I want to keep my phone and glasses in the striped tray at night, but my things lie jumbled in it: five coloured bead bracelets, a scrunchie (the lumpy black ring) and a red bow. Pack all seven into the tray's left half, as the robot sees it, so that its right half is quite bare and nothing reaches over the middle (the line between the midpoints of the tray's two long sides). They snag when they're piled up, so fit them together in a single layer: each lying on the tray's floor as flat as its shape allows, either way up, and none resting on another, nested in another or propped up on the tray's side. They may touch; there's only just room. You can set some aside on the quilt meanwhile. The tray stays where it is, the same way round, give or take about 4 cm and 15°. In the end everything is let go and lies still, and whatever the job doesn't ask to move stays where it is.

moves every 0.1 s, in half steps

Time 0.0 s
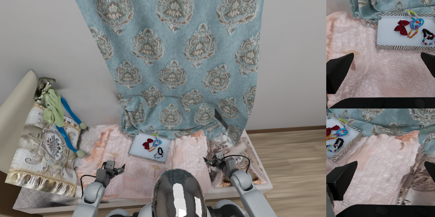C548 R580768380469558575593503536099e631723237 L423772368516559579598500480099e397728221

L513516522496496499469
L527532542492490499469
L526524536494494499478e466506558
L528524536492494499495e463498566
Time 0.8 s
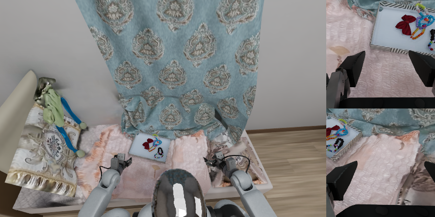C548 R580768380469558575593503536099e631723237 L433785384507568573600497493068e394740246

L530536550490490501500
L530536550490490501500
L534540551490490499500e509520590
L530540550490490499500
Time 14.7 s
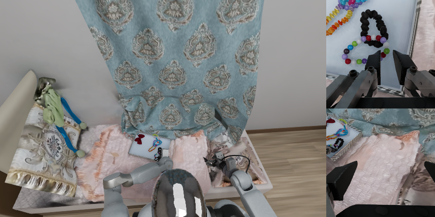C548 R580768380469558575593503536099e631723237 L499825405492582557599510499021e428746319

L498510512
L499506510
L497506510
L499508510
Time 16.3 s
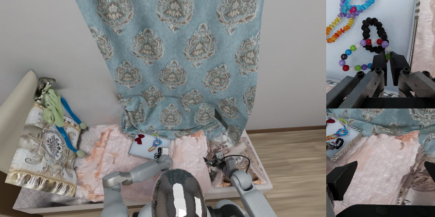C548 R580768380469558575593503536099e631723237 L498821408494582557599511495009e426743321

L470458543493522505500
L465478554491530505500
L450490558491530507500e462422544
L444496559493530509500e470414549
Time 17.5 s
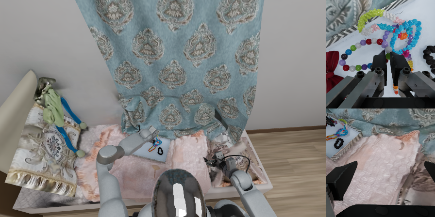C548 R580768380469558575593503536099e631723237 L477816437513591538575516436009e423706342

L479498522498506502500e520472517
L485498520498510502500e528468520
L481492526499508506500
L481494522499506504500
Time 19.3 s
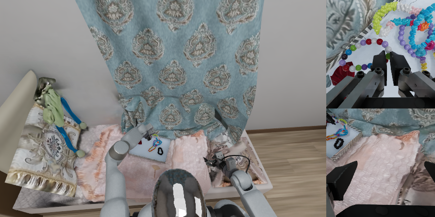C548 R580768380469558575593503536099e631723237 L471821443519594530557514419009e436704347

L496520501
L498518502
L498520502
L498518500
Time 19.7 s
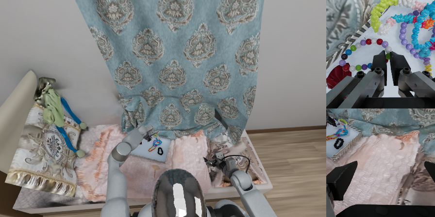C548 R580768380469558575593503536099e631723237 L471824444519594530557514419009e439707347

L498512500
L496512499
L498516500
L500514500e509524495
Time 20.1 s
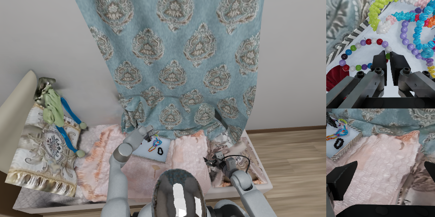C548 R580768380469558575593503536099e631723237 L471826444518594530557515419009e440710347

L498508500500500500514
L502502500498498498509
L496502499500500500506
L498502502
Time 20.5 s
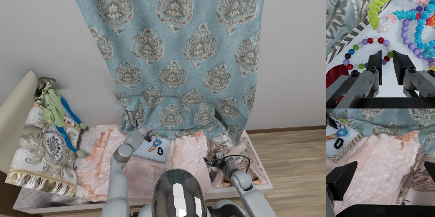C548 R580768380469558575593503536099e631723237 L471827444519594529557514419018e440711346

hold
hold
hold
L493474489500498500500
L491446479
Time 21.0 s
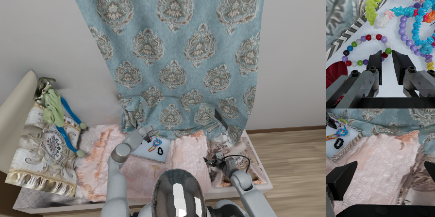C548 R580768380469558575593503536099e631723237 L470827442518594529557514419018e438710346

L509448459494488497508
L527470449493482495508
L536492442491486495505
L523494465494492497500
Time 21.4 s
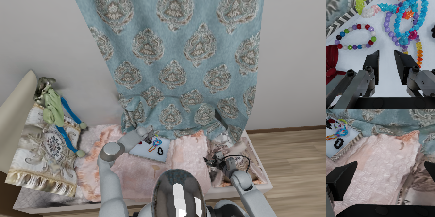C548 R580768380469558575593503536099e631723237 L471819434516595527567510426025e426702344

L515492478496492498495
L511494477496490498495
L509496477496490498500e494482501
L511498479496492498500e501478506
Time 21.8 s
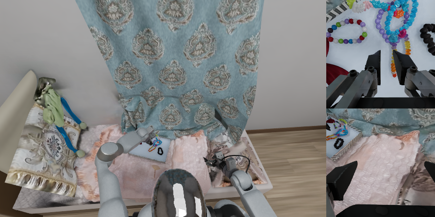C548 R580768380469558575593503536099e631723237 L473819430516595526572507431021e423701343

L506498487498494502500
L510498487498494500500
L510498483498496500500
L508498483496494499500e505476507
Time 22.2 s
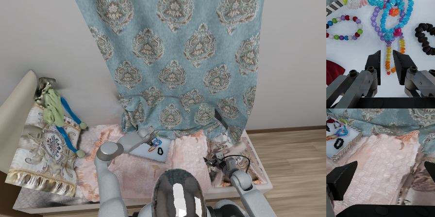C548 R580768380469558575593503536099e631723237 L474819427514596525575506434021e423699344

L504498488e511472509
L498496500
hold
hold
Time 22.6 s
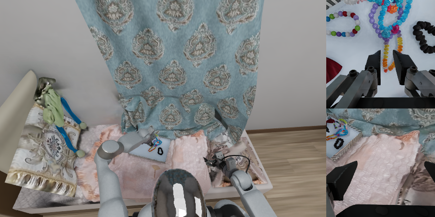C548 R580768380469558575593503536099e631723237 L474818426514596524576506435021e425697345

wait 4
L503514504
L507528507
L505534505
L498524502
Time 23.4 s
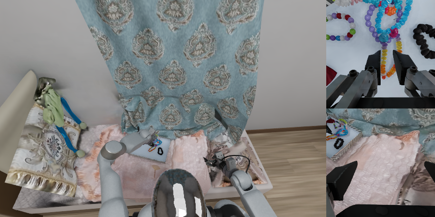C548 R580768380469558575593503536099e631723237 L476822427514596524576505435021e428699346

L495516505e521498509
L499516506e525496509
L499516506
L499514506
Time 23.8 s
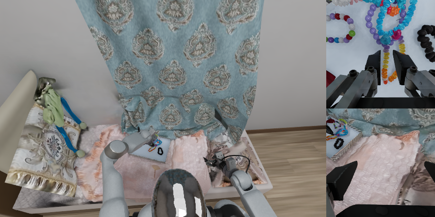C548 R580768380469558575593503536099e631723237 L476825428514596525576506435021e431699347

L498514502
L500514498
L500514502
L500512500
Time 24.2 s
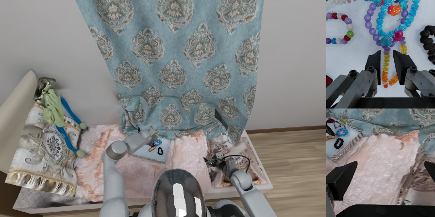C548 R580768380469558575593503536099e631723237 L476827429514596525576506435021e433701347

L498508500500500500494e514496504
L498504500500500500494e511492505
L498500502500500502489
L500498502500500500491
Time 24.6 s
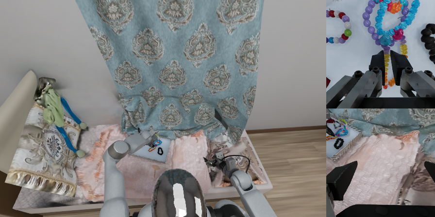C548 R580768380469558575593503536099e631723237 L476828428514596524576506435010e434701347

L500500500500500500493
L498500500500500500495
L498500500500500500495
L498500500500500500495
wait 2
L498478500500500500504
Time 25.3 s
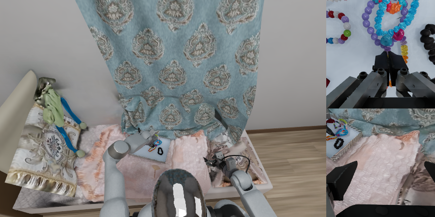C548 R580768380469558575593503536099e631723237 L477828428514596524576506435005e434700347

L498458498
L481456493500516500500
L468466484500532502500
L448484477498536504500
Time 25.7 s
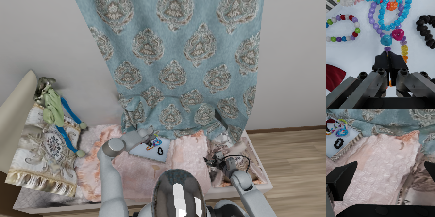C548 R580768380469558575593503536099e631723237 L473821427516596523568506427005e429693347

L450494478498536502500
L450498480498536502500
L446498481498536504500
L446496483499538504500
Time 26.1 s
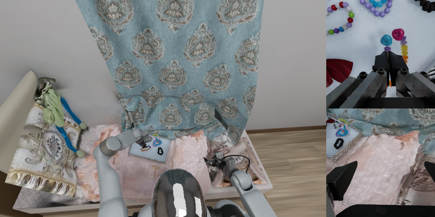C548 R580768380469558575593503536099e631723237 L463820421521597515541506409005e425688346

L443496485499538504500e475498491
L443498485499536504500e475504489
L449498485500534500500
L454500482498532502500
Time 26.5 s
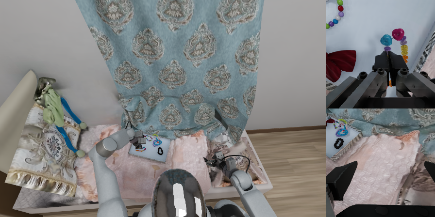C548 R580768380469558575593503536099e631723237 L452819418523597509515506401005e422688344

L455500486498526504500
L465498491500522502500
L478500495500512502500
L480502495500510502500
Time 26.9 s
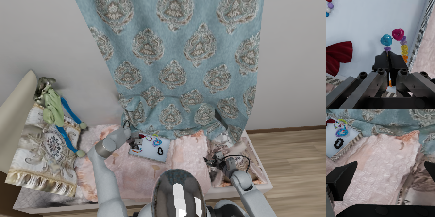C548 R580768380469558575593503536099e631723237 L447818416523597506501506400005e421688344

L483500494500512500500
L481500493500512502500
L481502493500510502500
L483500494500510502500
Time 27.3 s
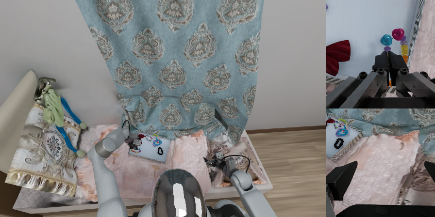C548 R580768380469558575593503536099e631723237 L444818415523597504493506400005e421688344

L480500495498510502500
L482500496498508502500e491510495
L488502500e491508495
L500504498
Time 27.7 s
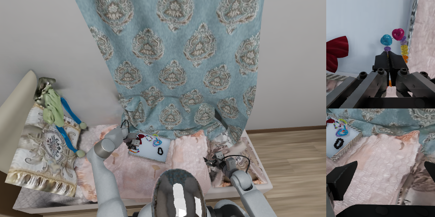C548 R580768380469558575593503536099e631723237 L441818414522598502488505401005e420690344

hold
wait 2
L500514498489502505500
L498524498479504509500
L501528508487504506500
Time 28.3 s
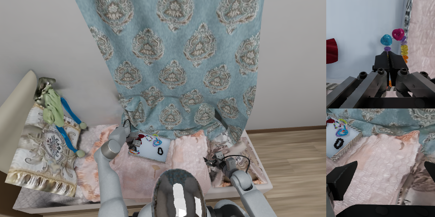C548 R580768380469558575593503536099e631723237 L442822412519598492485495401005e426696345

L494526515
L489520509
L498518504
L504514502
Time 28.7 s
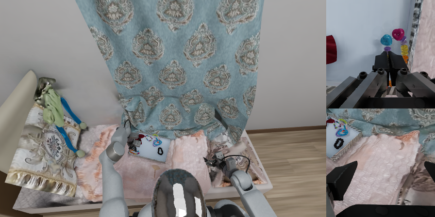C548 R580768380469558575593503536099e631723237 L441825414517598492485495401005e430702346

L502514502
L502514502
L502514502
L502510502e499518494
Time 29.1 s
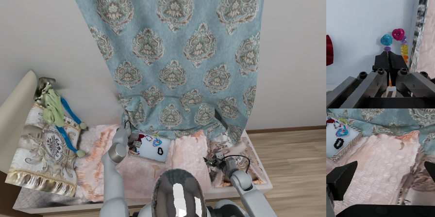C548 R580768380469558575593503536099e631723237 L441828414517598492485494401005e432706345

L502504502500498500514e495512495
L504502501500498498509
L496502499500500500506
L496502499
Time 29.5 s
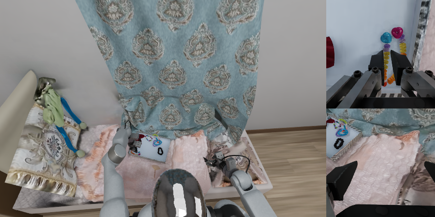C548 R580768380469558575593503536099e631723237 L441829414518598492486495401014e431708345

hold
hold
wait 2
L496472501
L493444507502498500500
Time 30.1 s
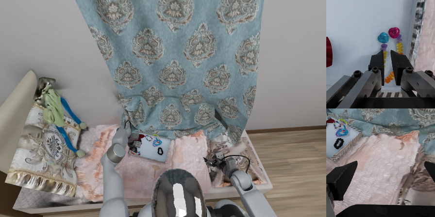C548 R580768380469558575593503536099e631723237 L441826414518598492486494401014e430706345

L519444525509486495500
L549462530511476491500
L572486521511472489500
L576494524511472489500
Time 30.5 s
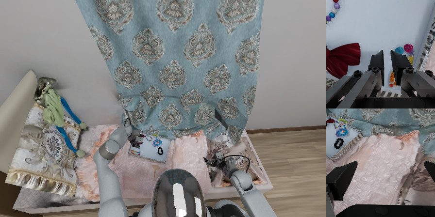C548 R580768380469558575593503536099e631723237 L449819421523597504504504400014e424696344

L545496512507484493500e481502492
L545498514507484493500e481506490
L555498525511472489500
L545500512507484493500
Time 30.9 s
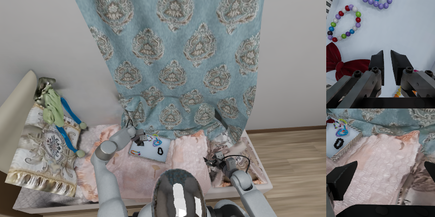C548 R580768380469558575593503536099e631723237 L459818426526595515519510402014e421697343

L547500508507486493500
L555498525511474491500
L545500510507484493500
L542502505505486495508
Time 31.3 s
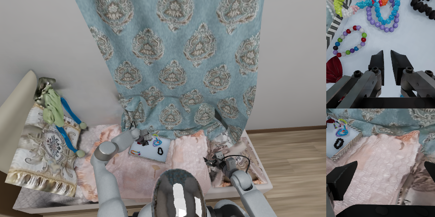C548 R580768380469558575593503536099e631723237 L467818429528593523530514406014e420697343

L540500517509480493508
L545500514507484493506
L526502503502492496500
L519500507504492497495e497516496
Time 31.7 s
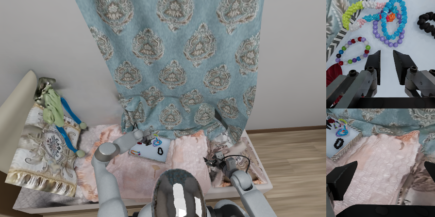C548 R580768380469558575593503536099e631723237 L473818433528590532542518411021e420700342

L523498509504490497495e497518494
L524502505502490496500
L517500506502492498500
L516500504502494498500
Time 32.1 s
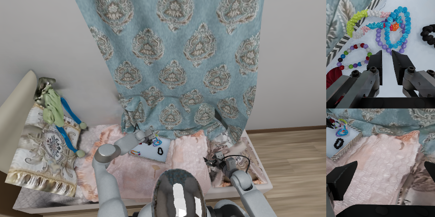C548 R580768380469558575593503536099e631723237 L477818434528589536548519415017e420702342

L518500504502494496500
L518500504502494496500
L518500504502494498500
L514500502
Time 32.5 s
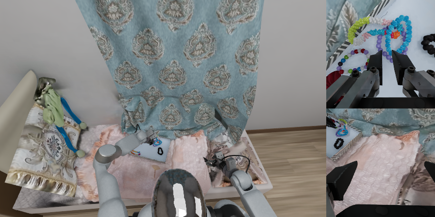C548 R580768380469558575593503536099e631723237 L479818436528588539552520417017e421703341

L508500497
hold
hold
hold
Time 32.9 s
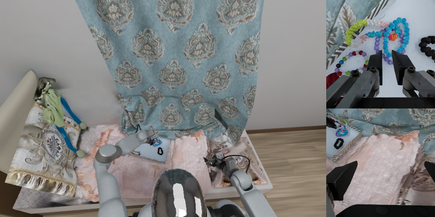C548 R580768380469558575593503536099e631723237 L480818435528588538552520417017e421704342

hold
L503514506
L506524513
L509528511
L503516508
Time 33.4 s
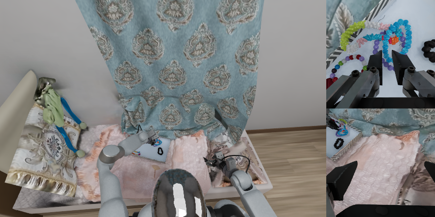C548 R580768380469558575593503536099e631723237 L482821437528588539552520417017e425707343

L499512508
L501514508
L505516505
L503516504
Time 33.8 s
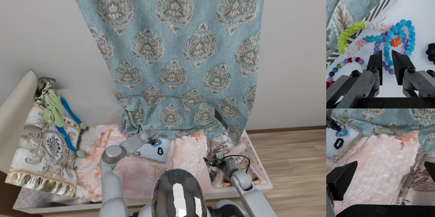C548 R580768380469558575593503536099e631723237 L483824438528588539553520417017e427709343

L499510504
L499510504e502516496
L501512504e507520495
L504510502
